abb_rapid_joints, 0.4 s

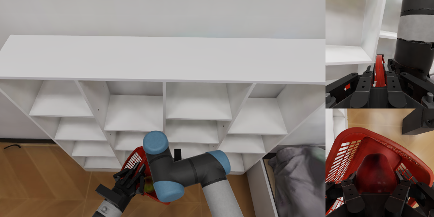R joints -163 -94 91 -80 -92 107, 375 1 111, -11 -8 -99, -99 -1 11, 63. L joints -244 -130 148 -189 -55 -17, 384 85 202, 87 -48 -12, -45 -87 20, 14. Camera 155 -7 971, 54 1 -84, 2 -100 0
T_ROB_R: MoveAbsJ [-162.5,-93.8,91.3,-80.4,-92.2,106.9], vmax, fine, tool0;
T_ROB_R: g_MoveTo 63.1;
T_ROB_L: MoveAbsJ [-244.0,-130.4,147.8,-188.6,-55.0,-16.9], vmax, fine, tool0;
T_ROB_L: g_MoveTo 14.3;

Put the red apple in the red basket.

T_ROB_R: MoveAbsJ [-162.7,-94.6,95.7,-84.1,-92.3,106.8], vmax, fine, tool0;
T_ROB_R: g_MoveTo 24.0;
T_ROB_L: g_MoveTo 0.0;
